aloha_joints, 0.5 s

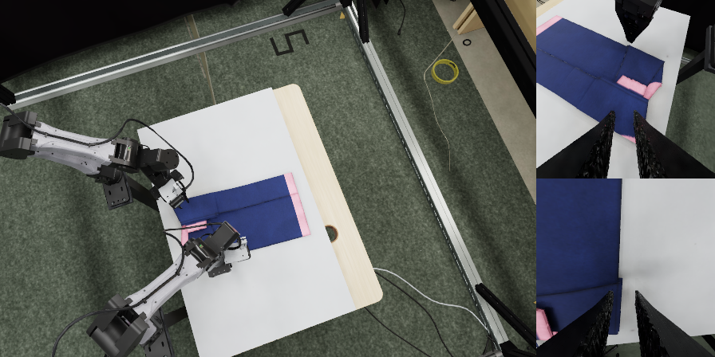R joints 28 95 57 -48 7 30, 266 -130 41, 12 -8 -99, -4 -100 7, 31. L joints -22 63 27 -19 30 33, 204 72 81, 25 -66 -71, -92 -40 5, 27. Camera 383 -209 1218, 8 23 -97, 94 -33 0
[-0.388, 1.101, 0.467, -0.331, 0.531, 0.577, 0.28, 0.496, 1.664, 1.003, -0.835, 0.120, 0.521, 0.32]

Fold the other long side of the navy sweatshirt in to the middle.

[-0.402, 1.197, 0.414, -0.099, 0.623, 0.607, 0.28, 0.484, 1.666, 1.037, -0.766, 0.130, 0.537, 0.32]
